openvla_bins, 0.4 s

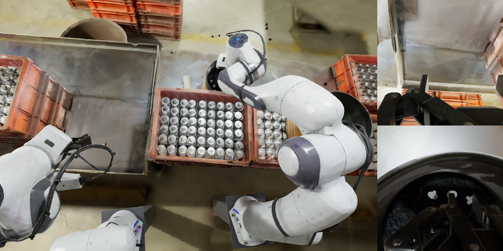R 248 -224 1019, 22 21 95, 46 84 -29, 27. L -385 42 662, -11 -22 97, -99 8 -9, 88. Camera 1027, 5 -28 -96

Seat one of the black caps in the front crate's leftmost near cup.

128 128 128 128 128 128 78 128 128 128 128 128 128 255
